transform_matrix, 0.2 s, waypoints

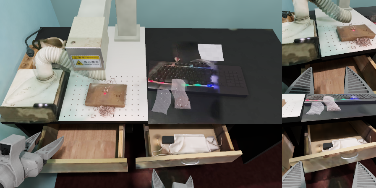R 512 -215 -28, 76 1 -65, 1 -100 -1, 119. L 541 227 57, 78 0 -62, 0 -100 0, 74. Base. Camera 328 -120 721, 57 8 -82, 17 -98 2
right matrix: 0.646 0.005 0.763 0.512 -0.006 -1.000 0.012 -0.215 0.763 -0.012 -0.646 -0.028; gripper: 0.119
left matrix: 0.622 0.004 0.783 0.541 0.001 -1.000 0.004 0.227 0.783 -0.002 -0.622 0.057; gripper: 0.074
base: 0.000 0.000 0.000

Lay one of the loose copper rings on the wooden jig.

left matrix: 0.622 0.004 0.783 0.541 0.003 -1.000 0.003 0.227 0.783 0.001 -0.622 0.057; gripper: 0.075
base: 0.008 0.002 -0.019
